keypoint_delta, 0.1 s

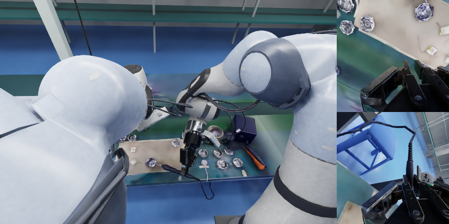R 89 650 303, -29 40 -87, -49 -84 -23, 16. L -86 605 494, 6 99 12, -82 12 -56, 19. Camera 742, 3 70 71, 100 -4 0

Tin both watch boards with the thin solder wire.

R500500500492487496507513503 L490556505486498483487503497
